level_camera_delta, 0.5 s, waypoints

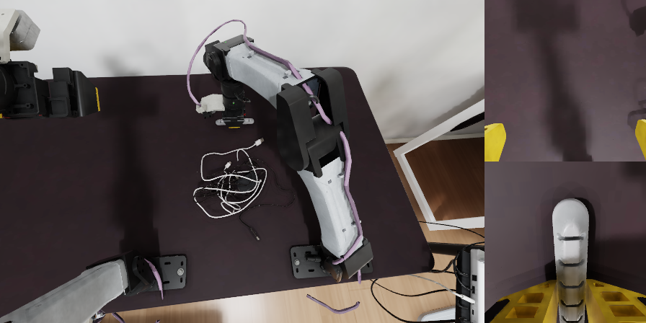R -9 540 362, 1 100 0, -5 0 100, 18. L -284 261 199, -4 90 44, 100 0 9, 94. Camera 553, 3 93 38, 100 -3 0

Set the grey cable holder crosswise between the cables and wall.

R499499497499499500512
